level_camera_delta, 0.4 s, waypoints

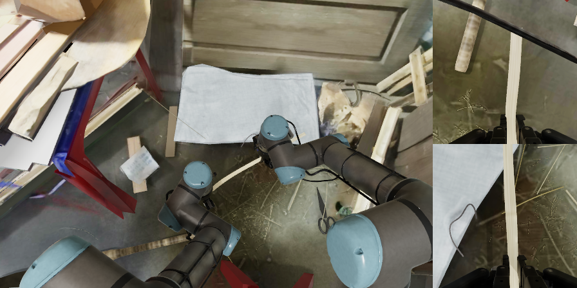R 168 1174 441, 1 100 7, 47 6 -88, 13. L -47 1182 301, 1 100 7, -50 -5 87, 15. Camera 1311, 0 92 39, 100 0 0

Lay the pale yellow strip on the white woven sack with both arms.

R576520601511531502487 L547525665511530501485
